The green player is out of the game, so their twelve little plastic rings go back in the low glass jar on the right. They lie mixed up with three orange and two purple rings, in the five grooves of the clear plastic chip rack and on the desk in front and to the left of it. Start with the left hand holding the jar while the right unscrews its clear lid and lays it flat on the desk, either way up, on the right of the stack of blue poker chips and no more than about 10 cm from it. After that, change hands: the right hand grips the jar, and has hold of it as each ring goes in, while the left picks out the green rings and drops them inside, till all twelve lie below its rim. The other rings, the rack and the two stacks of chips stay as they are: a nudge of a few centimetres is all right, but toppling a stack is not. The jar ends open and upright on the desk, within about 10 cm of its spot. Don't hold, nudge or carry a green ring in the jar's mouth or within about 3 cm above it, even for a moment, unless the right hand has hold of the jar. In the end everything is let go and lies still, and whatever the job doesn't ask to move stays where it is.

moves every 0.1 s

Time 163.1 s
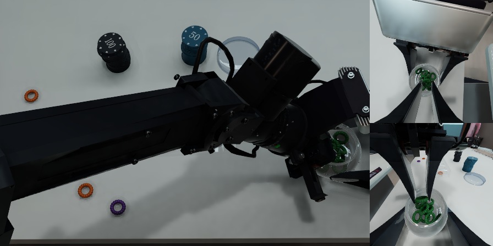C563 R539668324409541495499511599074 L535656319563577510517500401020

L508497506503499498490
L506497506503499498514
L505498505503500498507
L505497505503500498505
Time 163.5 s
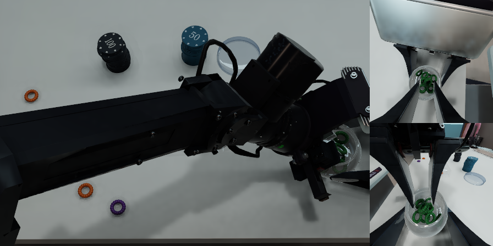C563 R539669324409541495499511599074 L536657319563577511517500402028

L504498504
L503497503
L503497503
L503497503
L503497503
L503497503
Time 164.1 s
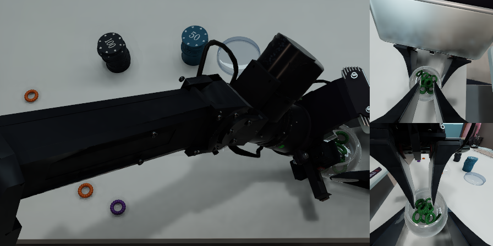C563 R539669324409541495499511599074 L536657320563576512517501402027

L502497503
L502498502
L501498502
hold
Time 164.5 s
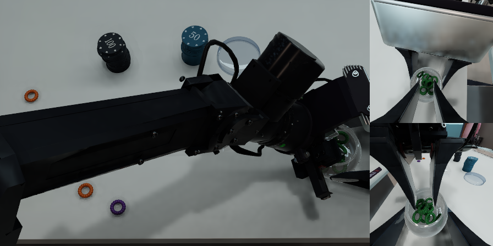C563 R539668324409541495499511599074 L537657320564576512517502402027

hold
hold
R500500500500500500515 L496492500
R500500500500500500515 L492484499
R500500500500500500513 L484477497
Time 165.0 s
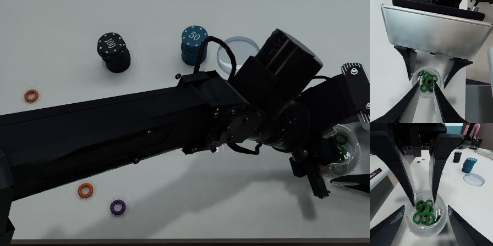C563 R539668324408540495499511599087 L535654320564576513517502402027

R501502499 L479474496
R510498499 L474479494
R520494499 L471485491
R527489497 L471488490
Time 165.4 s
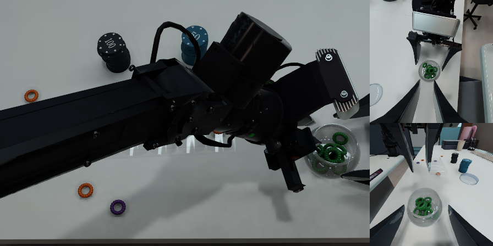C563 R543665325408539497501510599087 L526645319564576514518503402027

R527488494 L474489491
R518492493 L483493493
R514494492498498498500 L487495494
R513494493499498498500 L489496494
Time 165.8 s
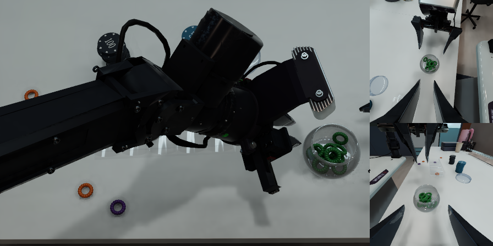C563 R551661325408539497501510599087 L520642318564576514518503402027

R514493495 L489496494
R512494495 L491497494
R507498494498498499500 L494498495
R505499494498498499500 L496499496
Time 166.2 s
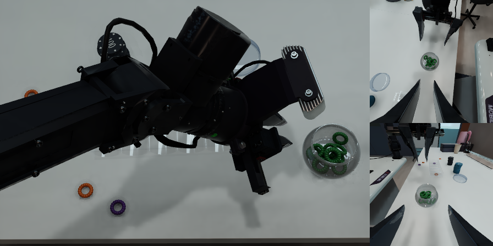C563 R554658325408539497501510600087 L518641317564576514518503402027

R505499495498498498500 L498500496
R506498495498498498500 L498500496
R506498495498498498500 L498500496
R507498495498498499500 L498500496
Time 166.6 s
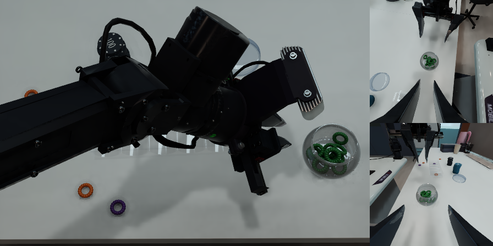C563 R556656325408539497501510600087 L518641317564576514518503402027

R506498495498498499500 L499500497
R503500494498498499500
R501502494498498498500
R500503495498498498500
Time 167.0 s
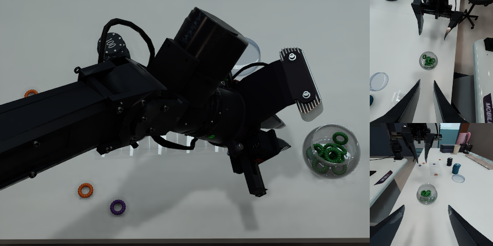C563 R557655325408539497501510600087 L517641316564576513517502402027

R500503495498498498500
R501502495
R501503495
R500502496
R500500498
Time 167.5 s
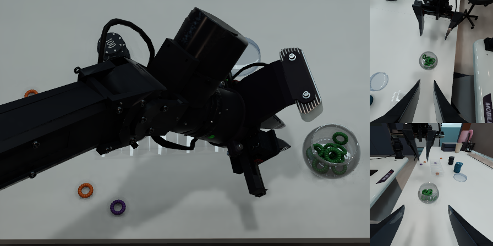C563 R558656324409540495500511599087 L517641316564576513517502402027

hold
hold
hold
hold
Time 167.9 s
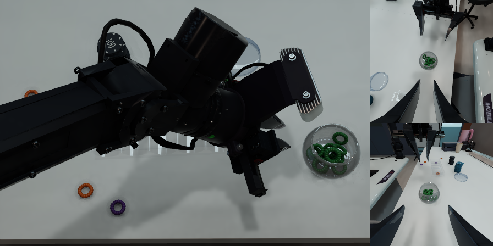C563 R558656324409540495500512599087 L517641316564576513517502402027

hold
hold
hold
hold
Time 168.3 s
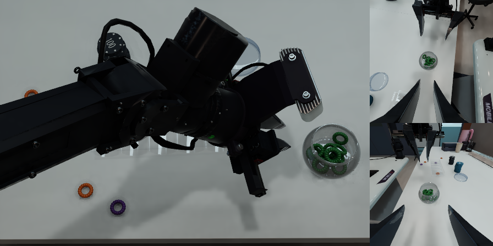C563 R558656324409540495500511599087 L517641316564576513517502402027

hold
hold
hold
hold
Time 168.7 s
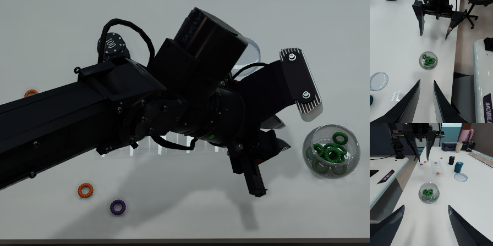C563 R558656324409540495500511599087 L517641316564576513517502402027

hold
hold
hold
hold
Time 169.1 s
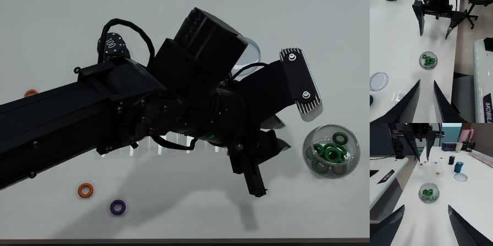C563 R558656324409540495500511599087 L517641316564576513517502402027

done
